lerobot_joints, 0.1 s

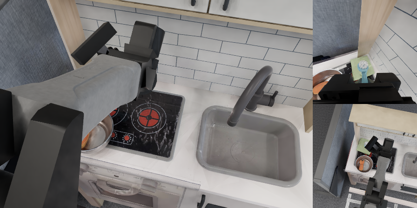R joints -4 104 70 -22 -43 -60, 431 57 144, 45 65 -61, 88 -43 19, 18. Camera 77 -130 648, 54 13 -83, 23 -97 0
{"j1.pos": -4.0, "j2.pos": 104.4, "j3.pos": 69.9, "j4.pos": -22.2, "j5.pos": -42.9, "j6.pos": -59.9, "grip.pos": 24}

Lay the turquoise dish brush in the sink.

{"j1.pos": -5.1, "j2.pos": 102.7, "j3.pos": 68.5, "j4.pos": -22.0, "j5.pos": -41.4, "j6.pos": -57.9, "grip.pos": 6}
